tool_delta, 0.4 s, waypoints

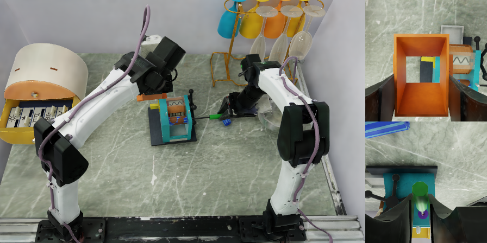R 166 850 542, -28 96 -1, 14 3 -99, 16. L -74 709 555, -14 71 69, 99 3 17, 60. Camera 960, 3 85 52, 100 -3 0

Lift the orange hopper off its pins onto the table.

R500500500500500500484 L448424619490510499459
